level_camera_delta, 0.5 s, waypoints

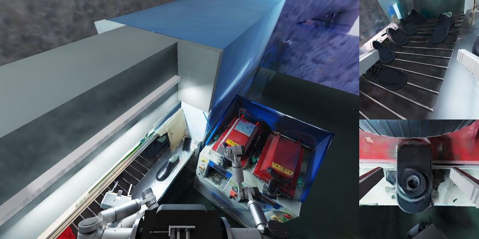R 379 1072 584, 27 90 35, 80 0 -60, 80. L -392 1093 384, 1 35 94, 95 29 -12, 92. Camera 1267, 0 73 68, 100 0 0

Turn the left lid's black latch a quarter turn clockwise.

R506525515497501503488
